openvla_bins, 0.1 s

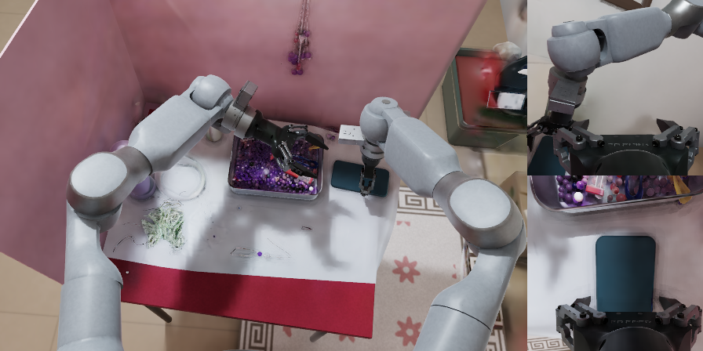R 283 11 1266, 7 44 90, 20 -89 42, 102. L 135 -29 1031, 88 48 3, -33 65 -68, 101. Camera 1151, 2 -42 -91

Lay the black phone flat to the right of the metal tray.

128 123 120 128 128 128 255 128 128 128 128 128 128 254
